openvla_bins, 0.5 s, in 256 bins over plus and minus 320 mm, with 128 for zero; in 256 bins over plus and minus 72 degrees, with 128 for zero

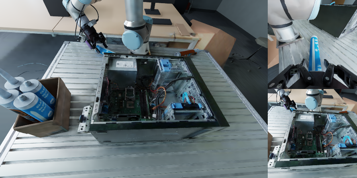R -219 -276 752, 51 74 45, -48 67 -56, 77. Camera 486, 10 -60 -80

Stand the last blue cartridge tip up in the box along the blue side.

128 128 128 128 128 128 142
